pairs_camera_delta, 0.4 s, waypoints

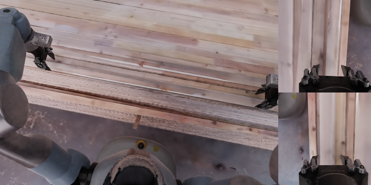R 513 34 859, 1 27 96, 18 -95 27, 57. L -400 -129 902, -2 28 96, -18 95 -27, 57. Camera 1628, 0 -25 -97

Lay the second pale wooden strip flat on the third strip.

R: position x=-4 y=+12 z=-5 rotation rx=+19.5 ry=+3.4 rz=-0.5 grip=+1 | L: position x=+4 y=+10 z=-5 rotation rx=+19.7 ry=+4.2 rz=-0.8 grip=+1
